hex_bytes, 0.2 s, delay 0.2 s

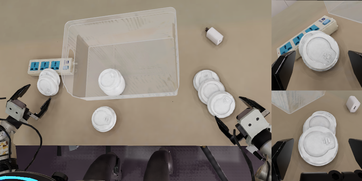R 124 643 115, -50 43 75, 80 -10 59, 81. L -485 643 195, 43 30 85, 78 36 -52, 81. Camera 705, -21 94 27, 98 22 0

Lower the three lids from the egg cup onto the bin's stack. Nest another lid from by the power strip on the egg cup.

80D8058048008008000008047FE7FF800800800000
